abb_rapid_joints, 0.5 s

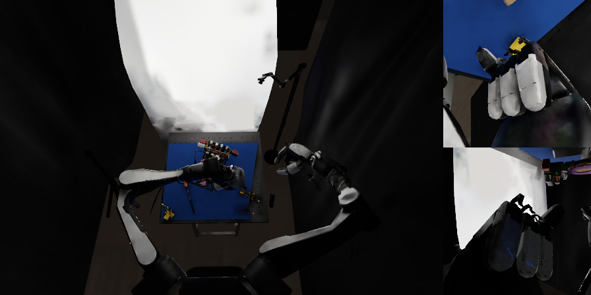R joints -61 -28 68 158 -54 -155, 397 -268 197, -16 97 -19, -99 -15 6, 27, tips 47 100 66, 49 47 72, 27 75 4, 40 74 -11, 54 71 -26. L joints 3 -90 58 7 50 78, 341 -26 99, -41 35 -84, 15 -88 -44, 38, tips 29 -108 73, 29 -46 75, 13 -73 13, 26 -76 -3, 41 -77 -14. Camera -139 -24 1206, 53 0 -85, 0 -100 0
T_ROB_R: MoveAbsJ [-61.1,-28.0,68.1,158.0,-54.5,-155.1], vmax, fine, tool0;
T_ROB_R: g_MoveTo 26.7;
T_ROB_R: Set_thumb [46.7,100.3,66.0];
T_ROB_R: Set_index [49.1,47.5,71.6];
T_ROB_R: Set_middle [27.2,74.8,3.5];
T_ROB_R: Set_ring [40.2,74.4,-10.9];
T_ROB_R: Set_little [53.9,71.0,-25.8];
T_ROB_L: MoveAbsJ [3.1,-89.8,58.4,6.8,50.5,77.8], vmax, fine, tool0;
T_ROB_L: g_MoveTo 37.6;
T_ROB_L: Set_thumb [28.6,-107.5,72.9];
T_ROB_L: Set_index [28.7,-45.7,75.5];
T_ROB_L: Set_middle [13.3,-72.9,13.5];
T_ROB_L: Set_ring [26.3,-76.2,-2.5];
T_ROB_L: Set_little [41.4,-76.9,-14.5];

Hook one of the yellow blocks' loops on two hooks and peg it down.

T_ROB_R: g_MoveTo 31.2;
T_ROB_R: Set_thumb [46.7,99.7,66.0];
T_ROB_R: Set_index [49.1,48.0,71.4];
T_ROB_L: MoveAbsJ [4.6,-98.6,82.0,-32.3,52.5,115.8], vmax, fine, tool0;
T_ROB_L: g_MoveTo 42.8;
T_ROB_L: Set_thumb [28.8,-106.7,72.7];
T_ROB_L: Set_index [28.7,-46.5,75.2];
T_ROB_L: Set_middle [13.2,-72.9,13.4];
